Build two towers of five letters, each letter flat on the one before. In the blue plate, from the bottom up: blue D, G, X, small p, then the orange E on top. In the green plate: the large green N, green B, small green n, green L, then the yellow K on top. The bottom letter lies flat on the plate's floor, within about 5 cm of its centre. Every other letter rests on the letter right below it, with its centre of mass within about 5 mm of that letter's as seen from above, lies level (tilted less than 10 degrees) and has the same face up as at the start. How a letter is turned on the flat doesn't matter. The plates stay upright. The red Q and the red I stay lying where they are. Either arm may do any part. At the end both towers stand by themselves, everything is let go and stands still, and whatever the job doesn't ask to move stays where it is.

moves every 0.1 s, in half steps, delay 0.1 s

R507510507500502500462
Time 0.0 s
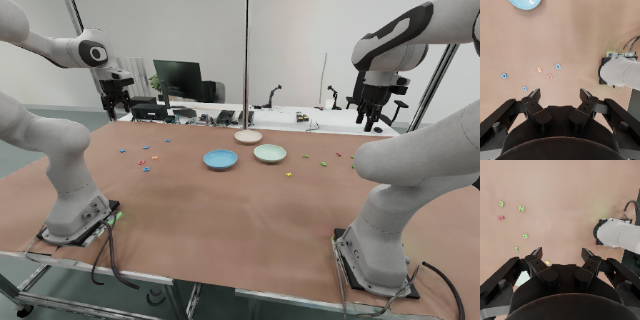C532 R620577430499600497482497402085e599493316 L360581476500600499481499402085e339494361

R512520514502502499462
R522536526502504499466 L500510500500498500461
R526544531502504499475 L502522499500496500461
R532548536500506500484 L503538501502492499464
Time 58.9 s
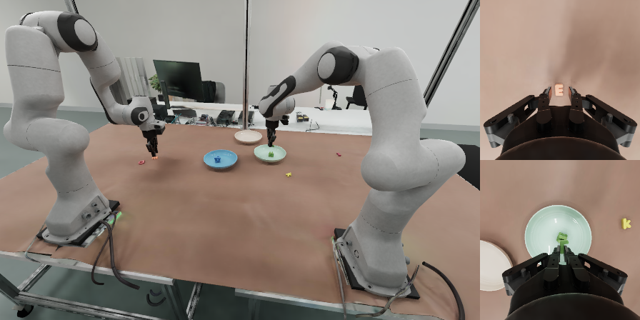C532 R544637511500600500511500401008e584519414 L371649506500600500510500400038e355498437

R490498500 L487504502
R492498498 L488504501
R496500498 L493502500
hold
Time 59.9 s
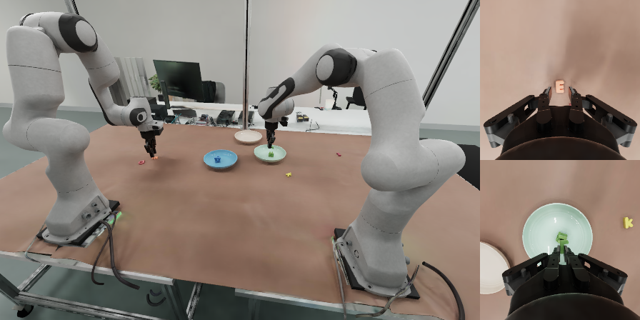C532 R545642511500600499511499401008e583521415 L370651506500600500509500400038e355499438

R500524500 L504516502
R498518501 L502516503
R499514503 L501516502
R499512503 L501514502
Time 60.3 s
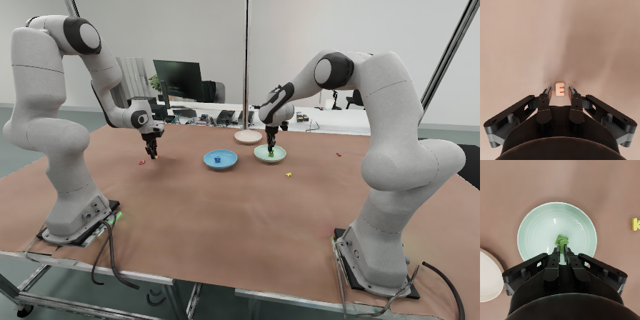C532 R545646511500600499511499401008e583523416 L370654507500600500510500400038e356501440

R501504502 L501508502500500500463
R501502502 L501504502500500500463
R501500502502500499515 L503502501500500500465
R500502500500500500515 L503502501500500500474
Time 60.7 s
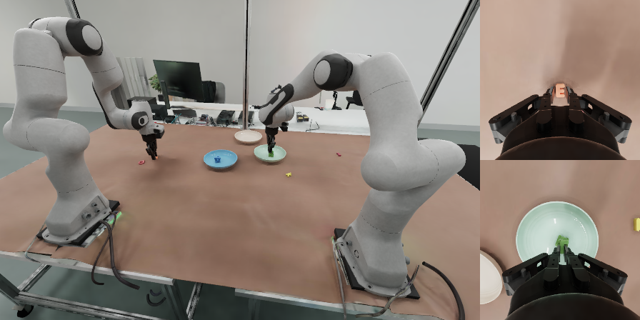C532 R545647511500600500511500401008e583524417 L370655507500600500510500400018e356501441

R500502500500500500515 L503502501500500500482
R500500500500500500506 L500502500500500500482
R498490501 L503488501500500500482
R500482500 L503474501
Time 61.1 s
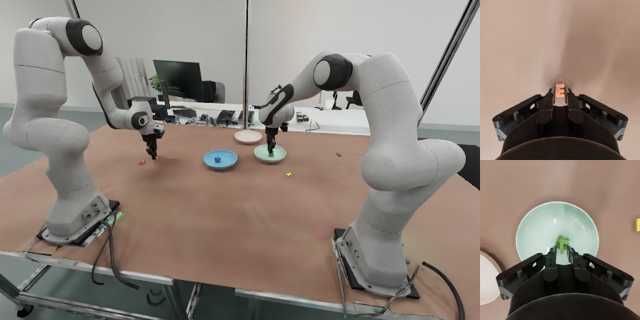C532 R545647511500600500511500401023e583523416 L370655507500600500509500400018e356501440

R502472492500498500500 L521462495
R503468486 L537460490
R508474476500494500500 L557476488
R512480468500492500500 L565488489
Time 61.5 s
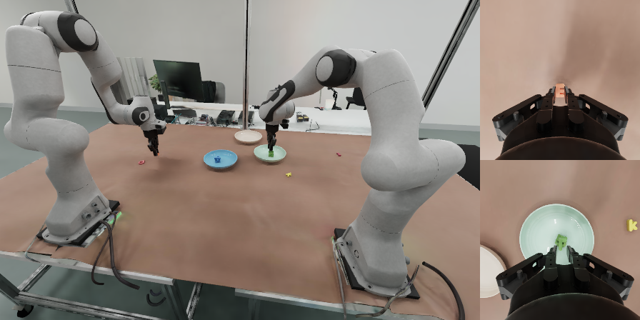C532 R546641509500600500513500401023e584520414 L377648506500600500509500400018e357498436

R515492461500492500517 L566494491
R515496461501494502517 L566494491
R515502461501494502514 L565492492
R515502461501492502505 L565494492
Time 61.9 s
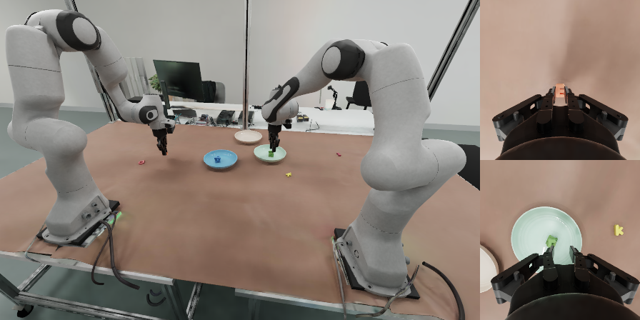C532 R549641502500600500518500402040e586514410 L391646504500600500509500400018e361498434

R515502461500492500500 L568494493
R513502462500494500500 L566494491
R513504462500494500500 L565494492
R515506461501492502500 L565494492
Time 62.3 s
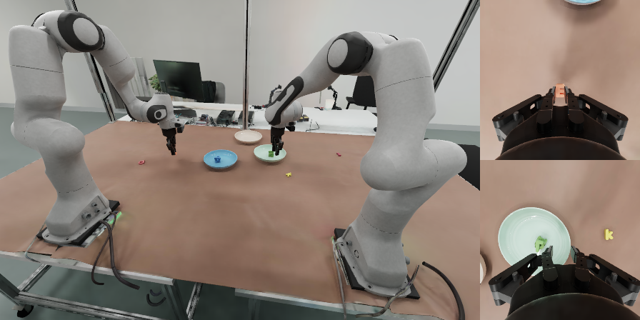C532 R551642494500600499523499403040e588510407 L405644502501600500509500400018e366498433

R515506461501492502500 L566494494
R516506463501494502500 L568494493
R513504462500494500500 L565492492
R513506462502492499500 L565494492
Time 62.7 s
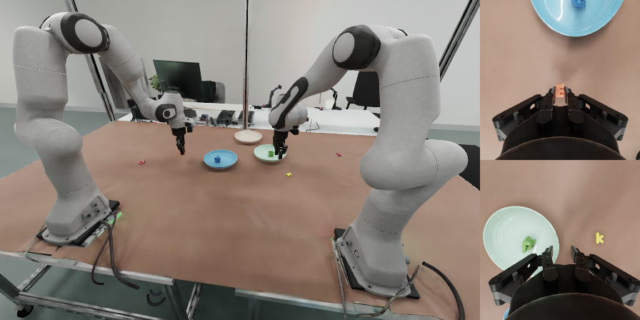C532 R554643487500600499528499404040e589507403 L420643500501600500509500400018e370500433

R513506462502492499500 L565494492
R516508463501494502500 L568494493
R516508463501494502500 L568494493
R514508464501494502500 L566494494
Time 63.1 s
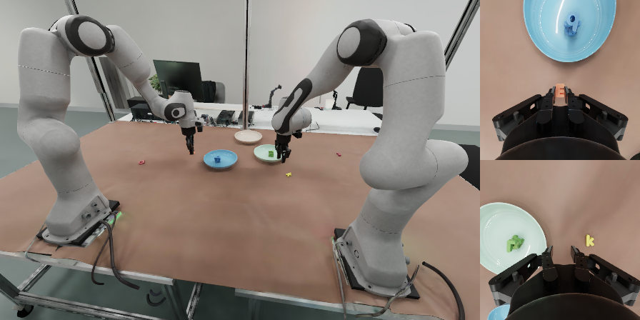C532 R557645479500600500533500405040e590504401 L434641498501600500509500400018e375502433

R512508461500492500500 L566494494
R513508462500492500500 L565494492
R515508465500494500500 L565494492
R514508467501494502500 L559494494
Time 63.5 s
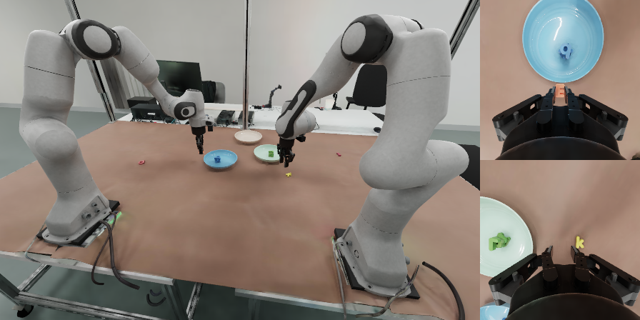C532 R560647472500600499537499407040e591502398 L447640495501600500509500400018e380504433

R507504478 L539496497
R507502478502498499500 L530498499
R510504479502498499500 L526498499
R510506476 L530498499
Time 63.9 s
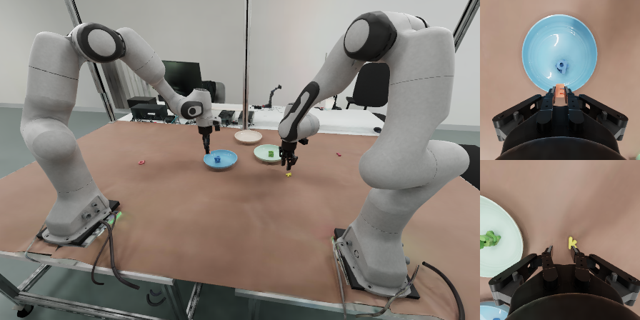C532 R561648467500600500540500408040e592501397 L455639495501600500509500400018e383506433

R509504482501498502500 L525498498
R505500487 L517500500
R505500489 L514500500
R504502488 L514500500
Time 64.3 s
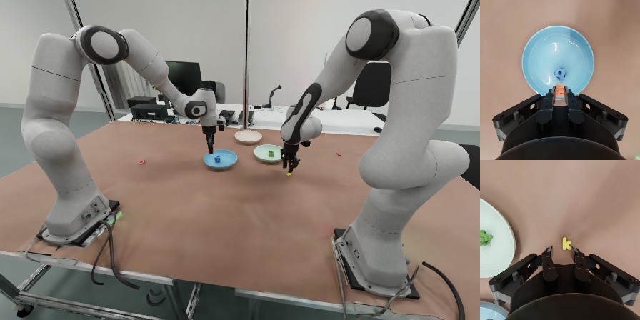C532 R563649464500600500541500409040e593500396 L459639494500600500509500400018e385507434

R504502488500498500500 L514498500
R504500488 L514500500
R503500491 L512500499
R502500496 L506500501
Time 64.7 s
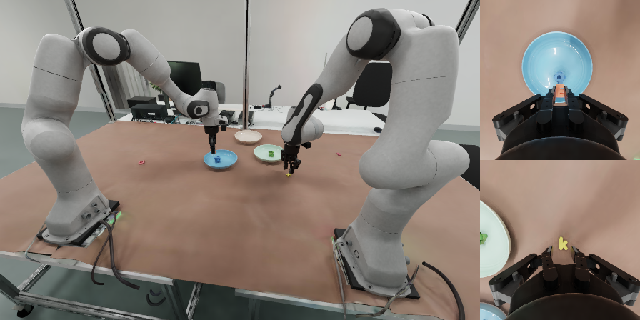C532 R563650462500600500541500409040e593500395 L462638494500600500509500400018e386508434

L501500502
hold
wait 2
R504504499 L511508502
R506510498 L525514505
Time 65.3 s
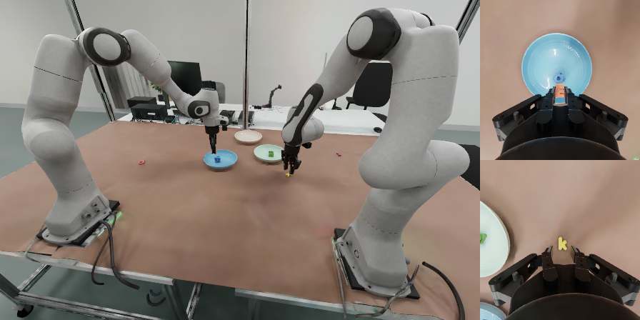C532 R564650462500600500541500409040e593500396 L463638494500600500509500400018e387509434

R506514498 L527522504
R503518501 L518524502
R501516502 L504520502
R501516502 L504516502
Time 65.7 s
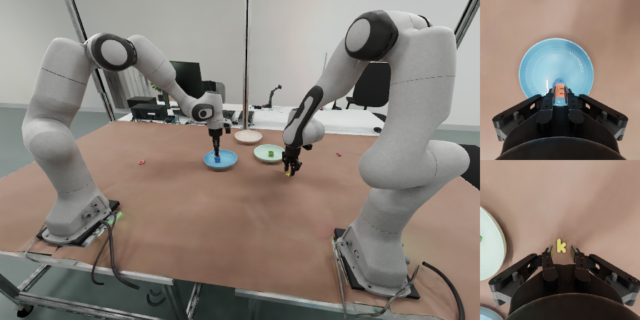C532 R565653462500600500541500409040e593501397 L467643494500600500509500400018e390513436

R498514501 L501512502
R498514501 L502508503
R498510501500500500460 L502504503501500502515
R501506502500500500460 L501502502501500502515
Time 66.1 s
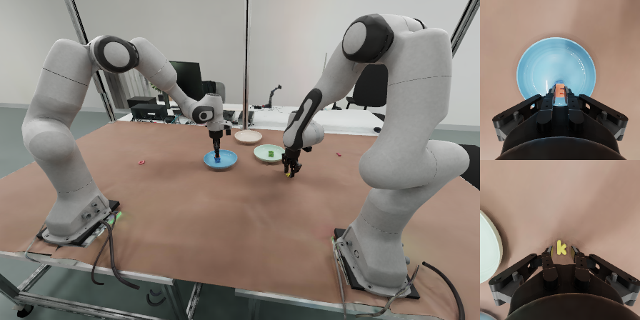C532 R565655462500600500541500409037e592502399 L467645494500600500509500400018e390514437

R499502503500500500463 L500502500500500500515
R498502501500500500473 L498502501500500500509
R500502500500500500481
R499502498500500500480
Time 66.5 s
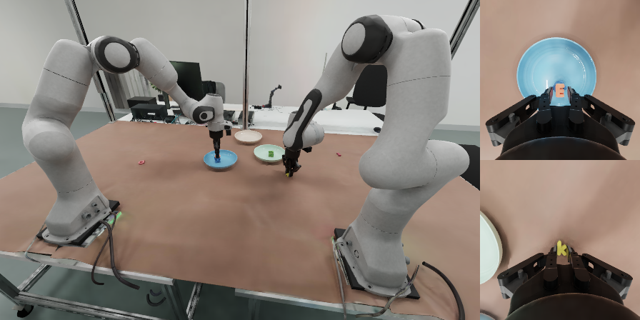C532 R565655462500600500541500409020e592502398 L467645494499600500510500400033e391514437

R498488501500500500480 L500496500
R498472501 L500494500
R490460517 L500488500
R484458530 L498486501
R474472551 L497484499
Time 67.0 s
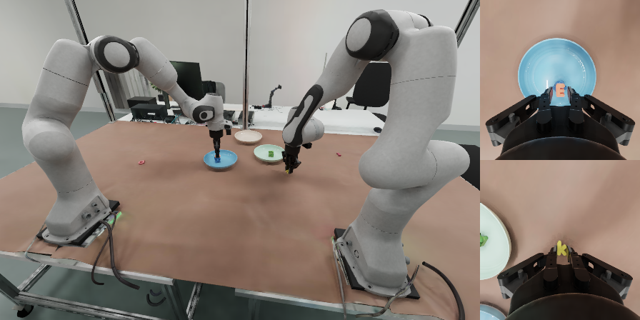C532 R563649465500600501541501409020e593501397 L467643495499600500509500400033e390513436

R472482558 L497484499
R469488562 L498484501
R468488560 L497484502
R467484561 L495484503
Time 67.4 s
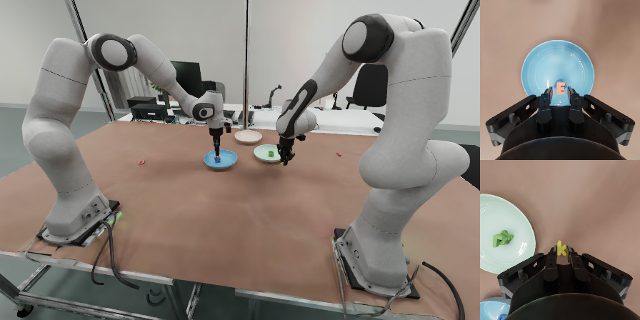C532 R558645478500600501541501409020e591503400 L467640495499600500509500400033e389512435

R467486561 L496484505
R468488563 L496486505
R469490562 L498486504
R469490562 L496486505
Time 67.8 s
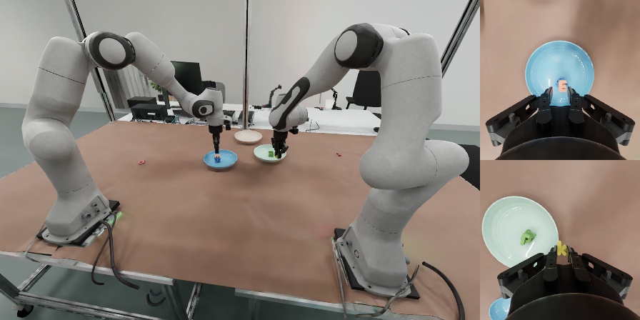C532 R552642491500600501541501409020e589508405 L467638496499600500509500400033e388511435

R471490556 L498486504
R479494536 L497490502
R483496528 L496484505
R485496525 L496478508
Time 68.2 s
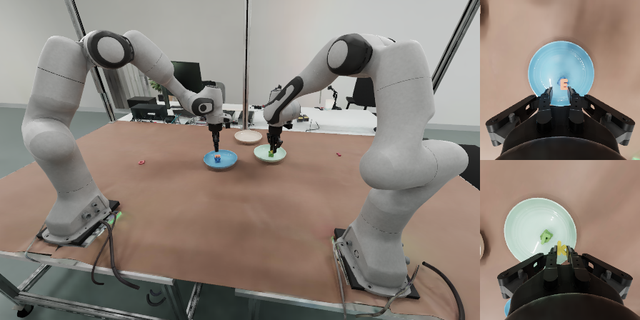C532 R547640499500600500541500409020e588513410 L466636497499600500509500400033e387510435

R484496530 L495474511
R487496523 L496480508
R490498517 L498488504
R492498513 L497490502
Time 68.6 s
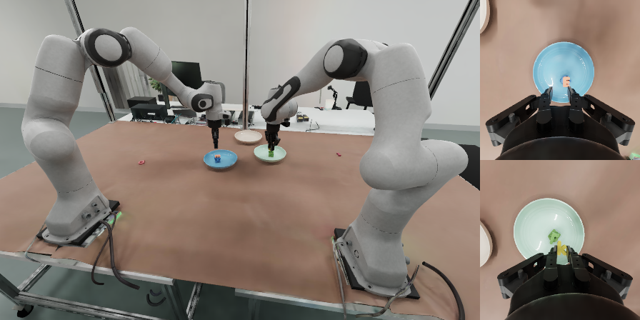C532 R545639505500600500541500409020e587516412 L465632499499600500509500400033e386509434

R492498513 L497488502
R492498513 L497488502
R492498513 L498488504
R492500510 L498490504
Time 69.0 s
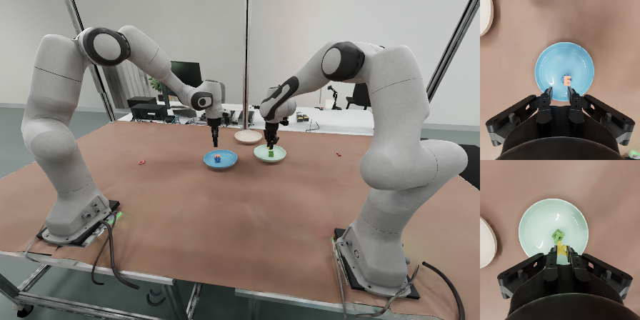C532 R544638507500600500541500409020e586517413 L465629500499600500509500400033e386508434

R495502506 L498494501
hold
hold
hold
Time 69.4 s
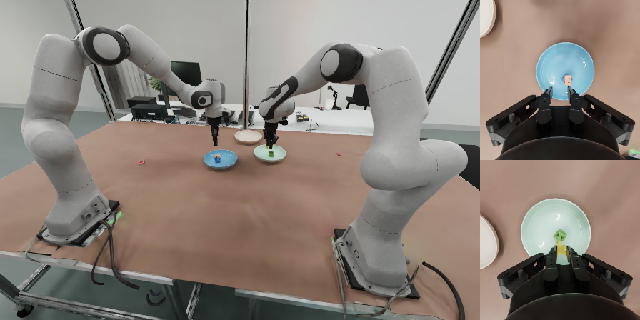C532 R543639508500600500541500409020e586518413 L465629500499600500509500400033e385508434

hold
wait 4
R513506505
R525512512
R525520512
